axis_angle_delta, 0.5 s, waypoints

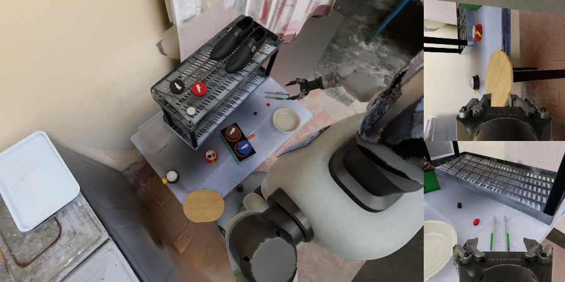R 359 -488 50, 55 60 -58, 74 -68 0, 86. L 28 252 55, 91 0 -42, -42 -1 -91, 32. Camera 88 256 1091, 27 -21 -94, -62 -79 0

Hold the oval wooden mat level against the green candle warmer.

right position: 0.0 0.0 0.0; gripper: 8.6
left position: 2.5 0.1 -4.4; rotation: 0.04 -1.00 0.01 13.3; gripper: 3.0
